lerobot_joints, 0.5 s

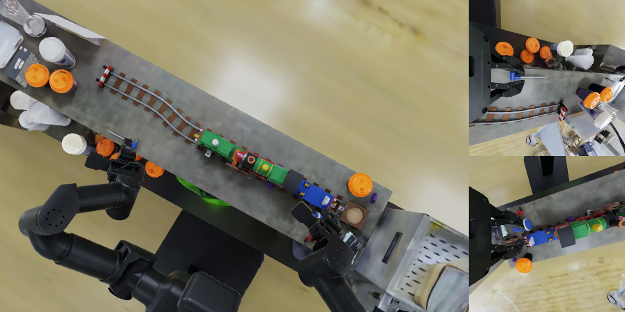R joints -141 -45 117 -119 -73 72 33, 449 -205 187, 26 0 -97, 94 -22 25, 29. L joints 1 131 -29 -147 -136 -58 1, 297 542 40, 32 50 -80, 91 6 41, 18. Camera 389 102 1438, 6 4 -100, 52 -85 0
{"right_j1.pos": -140.9, "right_j2.pos": -44.8, "right_j3.pos": 117.2, "right_j4.pos": -119.4, "right_j5.pos": -73.0, "right_j6.pos": 72.1, "right_j7.pos": 33.2, "right_grip.pos": 31, "left_j1.pos": 0.5, "left_j2.pos": 130.8, "left_j3.pos": -28.8, "left_j4.pos": -147.5, "left_j5.pos": -136.3, "left_j6.pos": -58.5, "left_j7.pos": 1.3, "left_grip.pos": 19}

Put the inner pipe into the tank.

{"right_j1.pos": -140.9, "right_j2.pos": -44.8, "right_j3.pos": 117.2, "right_j4.pos": -119.4, "right_j5.pos": -73.0, "right_j6.pos": 72.1, "right_j7.pos": 33.2, "right_grip.pos": 32, "left_j1.pos": 2.7, "left_j2.pos": 129.4, "left_j3.pos": -28.8, "left_j4.pos": -145.4, "left_j5.pos": -137.7, "left_j6.pos": -58.0, "left_j7.pos": 1.0, "left_grip.pos": 18}
